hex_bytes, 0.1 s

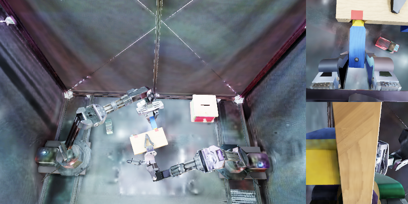R -11 1069 328, -26 -2 96, 1 -100 -1, 15. L 20 1082 426, 14 92 -38, -93 -1 -36, 22. Camera 1221, 2 89 45, 100 -2 0

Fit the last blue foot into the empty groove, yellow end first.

800800800800800800FFF81A80280F805808829E39
